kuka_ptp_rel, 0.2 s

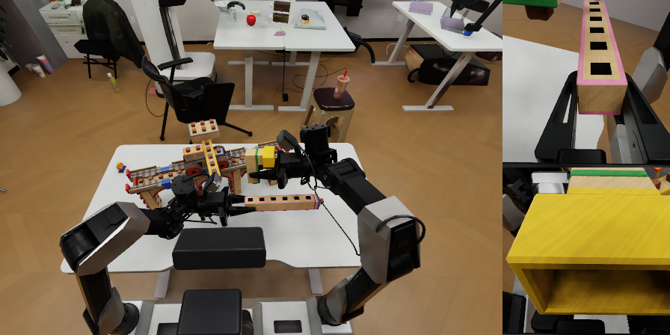R joints 18 97 -85 23 62 -19, 290 -84 321, 11 97 -23, 96 -16 -21, 31. L joints -43 111 -49 -63 -48 -16, 231 -73 242, -3 -100 6, -97 4 26, 31. Camera -86 -54 804, 62 -4 -78, -4 -100 1

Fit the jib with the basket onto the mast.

R: PTP_REL {A1 1.19, A2 -1.21, A3 3.26, A4 -3.55, A5 2.30, A6 2.43}
R: GRIP(0.0)
L: GRIP(0.0)
